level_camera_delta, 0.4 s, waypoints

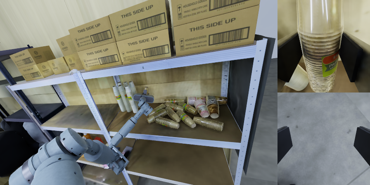R 607 899 -107, 47 82 33, 61 -3 -79, 88. L -55 479 969, 8 30 95, 94 30 -18, 46. Base. Head 54 32. Camera 613, -10 41 91, 97 24 0

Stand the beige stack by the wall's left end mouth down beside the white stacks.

R500500500500500500499 L478513504512480464497 B500500500 E499500
